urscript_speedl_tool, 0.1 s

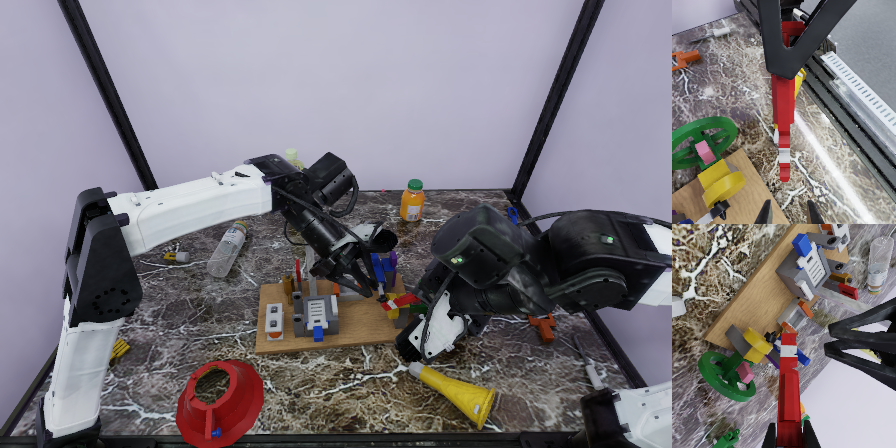R 127 420 327, -38 75 54, -65 -63 42, 14. L 49 457 371, 65 63 -42, -51 -4 -86, 20. Camera 653, -1 65 76, 100 1 0

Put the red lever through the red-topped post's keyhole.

speedl(in_tool([0.000, 0.000, 0.000, 0.00, 0.00, 0.00]), a=5) # right
rq_move(250) # right
speedl(in_tool([-0.004, 0.000, 0.004, 0.00, 0.00, 0.00]), a=5) # left
rq_move(200) # left
